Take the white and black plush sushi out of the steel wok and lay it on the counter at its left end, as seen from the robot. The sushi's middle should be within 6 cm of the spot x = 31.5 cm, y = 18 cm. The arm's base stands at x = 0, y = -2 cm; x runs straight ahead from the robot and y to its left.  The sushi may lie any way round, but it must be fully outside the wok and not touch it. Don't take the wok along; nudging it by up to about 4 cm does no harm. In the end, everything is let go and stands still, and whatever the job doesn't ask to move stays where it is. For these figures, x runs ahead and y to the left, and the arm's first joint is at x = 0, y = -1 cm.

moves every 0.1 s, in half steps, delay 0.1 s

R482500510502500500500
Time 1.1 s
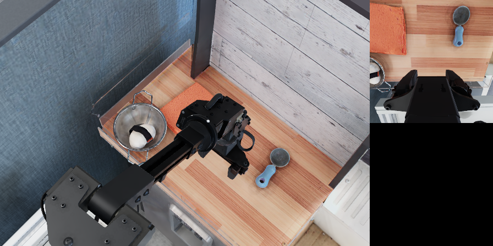C564 R514691320498600494427502568050

R461502519504496499500
R443502530504494499500
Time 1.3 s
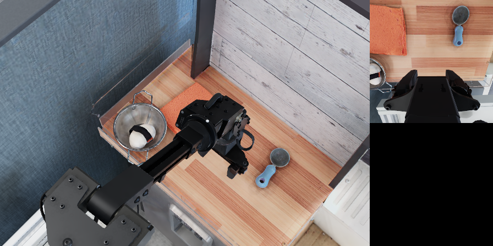C564 R513690321498600495428502570050

R428504533502494501500
R448506522500492502500
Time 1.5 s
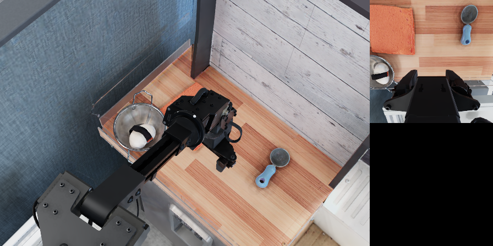C564 R508690324499600497429501570050

R449506526500490502500
R440506534
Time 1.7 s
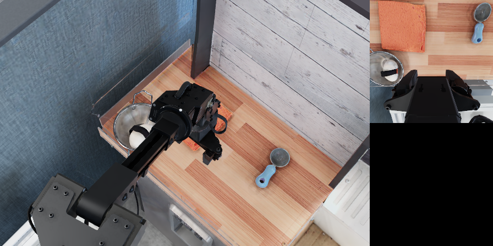C564 R504690326498600497427501569050

R437508537500492500500
R434506536502492500500
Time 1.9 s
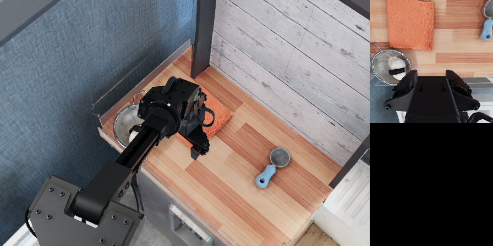C564 R499690329498600498429500570050

R433506538502492501500
R434504536502490501500
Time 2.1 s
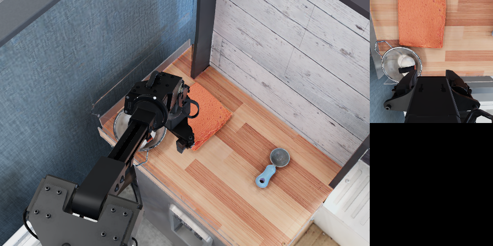C564 R492691333498600498429500570050

R460504522500492500500
R467512516500494500500
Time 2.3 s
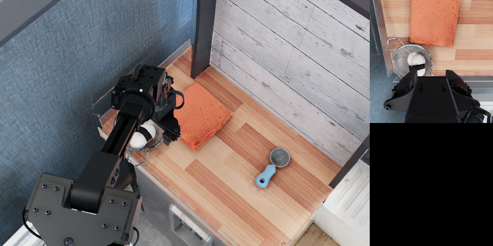C564 R488691335498600499428499570050

R467516518
R465518518
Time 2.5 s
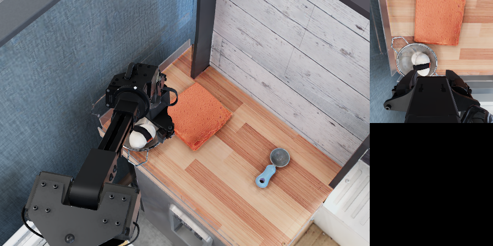C564 R485692337497600499428499570050

R471516515500494500500
R479510509
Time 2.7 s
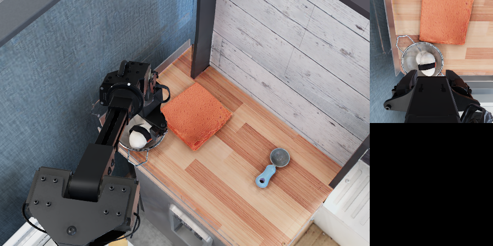C564 R482693338497600499428498569050

R487512505
R490516502
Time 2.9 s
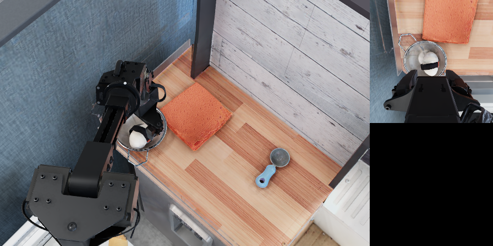C564 R481693339497600499428498569050

R490520500
R491522496
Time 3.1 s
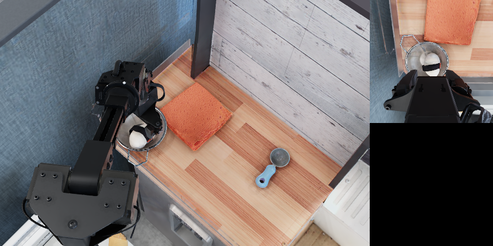C564 R480694339497600501428498569050

R490522494
R490520492
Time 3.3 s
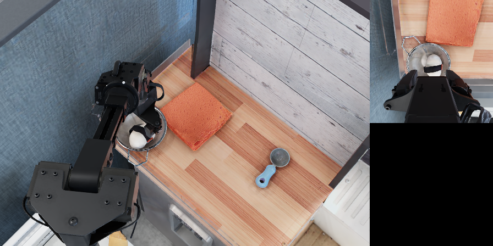C564 R480695340497600502428497569050

R492514494496496501500
R494510493496496501500
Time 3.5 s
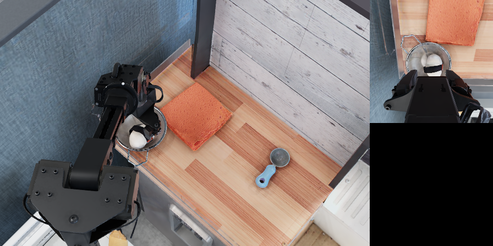C564 R479696340497600502428497569050

R494510493
R495510495
R495510495
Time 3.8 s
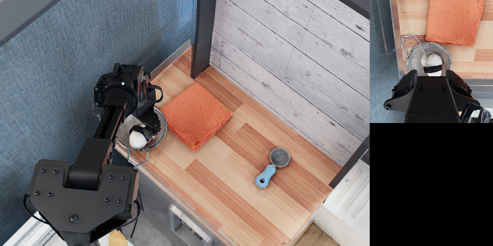C564 R479696340497600502428497569050

R495506495
R496504499
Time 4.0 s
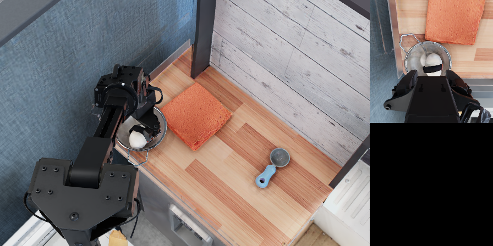C564 R479697339497600500428498569050

R498502500
hold
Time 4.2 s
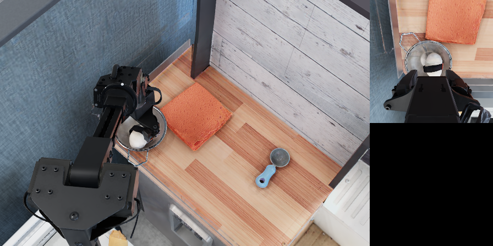C564 R479697339497600500427498569050

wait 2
R500506500
R500512500
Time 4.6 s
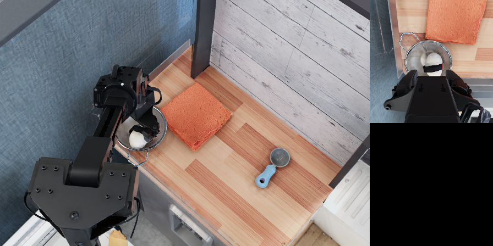C564 R479697339497600500427498569050

R510520500499500496500
R520522499499500494500
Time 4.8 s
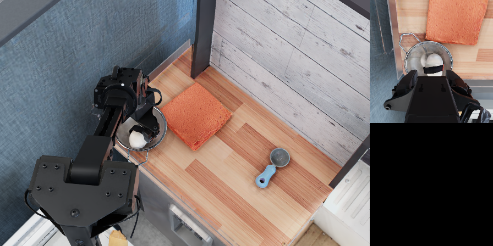C564 R479698340497600501427497569050

R516526496
R511528495
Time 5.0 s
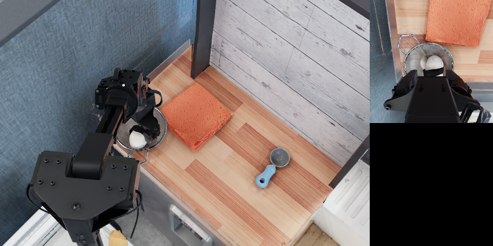C564 R479700340497600501427498568050

R505520497
R502514500
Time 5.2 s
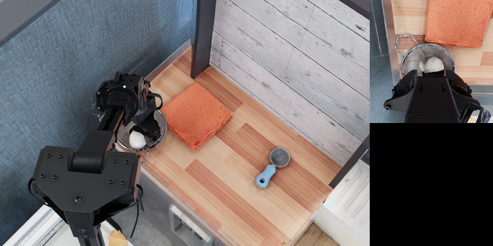C564 R479704340498600501427498568050

R499514502500496498500
R496514501
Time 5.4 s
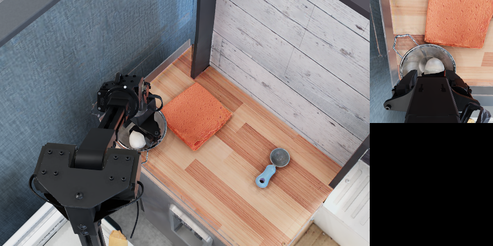C564 R479705340498600501427498568050

R500512500
R498514500
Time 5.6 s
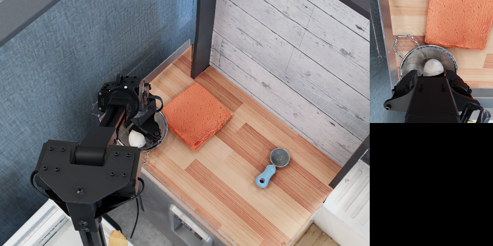C564 R479706340498600501427498568050

R498514500
R500512500
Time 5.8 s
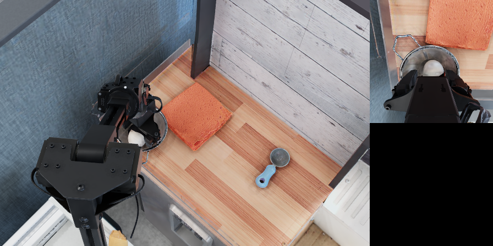C564 R479707340498600501427498568050

R502508500
R502504500500496498470
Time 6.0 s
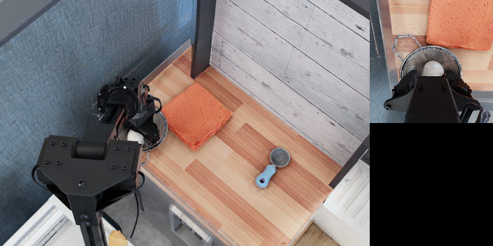C564 R479708341498600501427498568050

R501504498500496498470
R503502497500498498483
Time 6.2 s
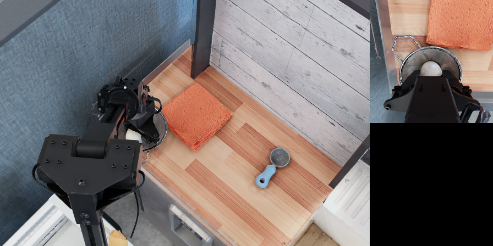C564 R479708341498600501427498568036

R504500499500498498486
R502500500500498498486
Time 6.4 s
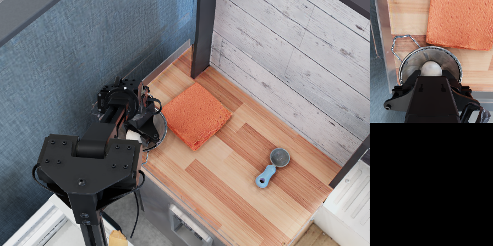C564 R478709340498600501427498568035

R502500500500498498486
hold
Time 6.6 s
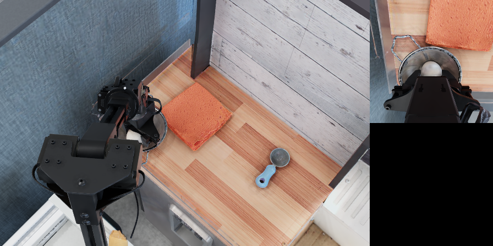C564 R479709340498600501426498567035

hold
hold
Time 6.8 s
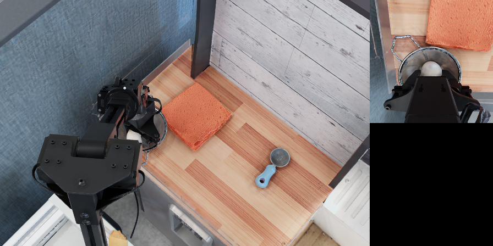C564 R479709340499600501426499567035

hold
R508484506500504500490
R516468515502506500490
R517450519502506500490
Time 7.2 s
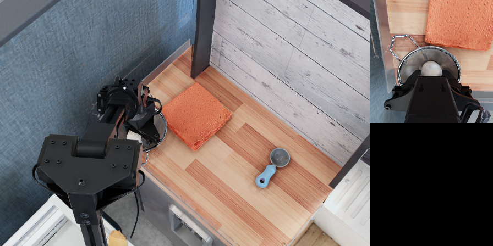C564 R479708340499600499426500567035

R515434521506506499490
R524440540504500499490
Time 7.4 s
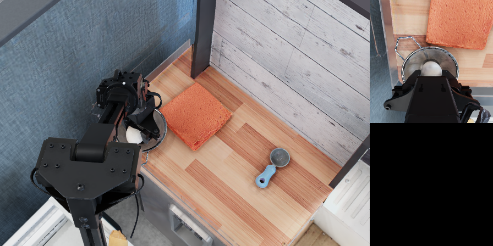C564 R479704341499600498426501567035

R536450557502498500490
R533468546
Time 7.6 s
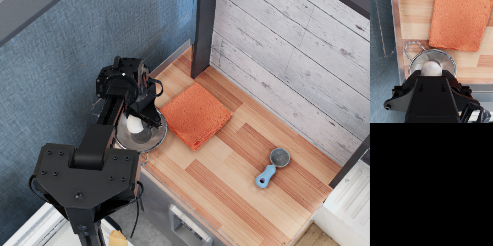C564 R480699343499600498426500567035

R534492541
R540496556
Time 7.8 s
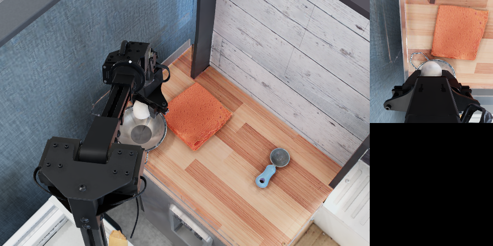C564 R483695349499600499426500567035

R537498555
R536512551
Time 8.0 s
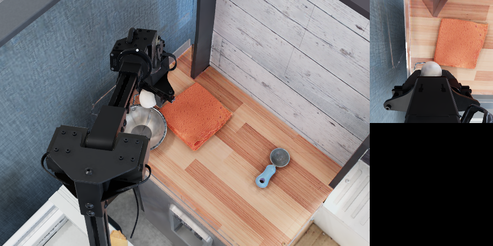C564 R486695355499600499425500567035

R537520553
R534520548
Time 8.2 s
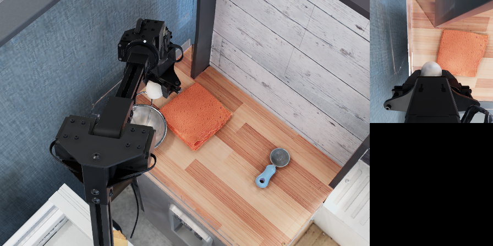C564 R488696360499600500425500567035

R524528525500502500490
R517534510
